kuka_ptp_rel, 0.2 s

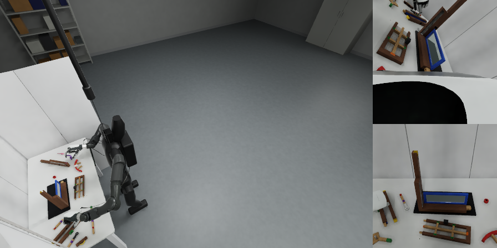R joints 0 -57 41 -26 -7 19 -50, 405 -261 164, 53 80 -27, 67 -21 71, 43, tips -61 121 175, -55 186 167, -41 122 106, -58 127 97, -85 124 93. L joints -40 62 -65 16 69 -9 17, 523 350 54, 53 30 -80, 51 -86 1, 36, tips -5 124 187, -6 180 181, 5 124 115, 24 130 113, 45 130 116. Camera -29 1224 1692, -37 -59 -72, -84 53 0

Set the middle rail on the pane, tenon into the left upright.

R: GRIP(49.9)
L: PTP_REL {A1 0.14, A2 -1.11, A3 -0.42, A4 2.63, A5 0.66, A6 0.15, A7 1.71}
L: GRIP(33.3)
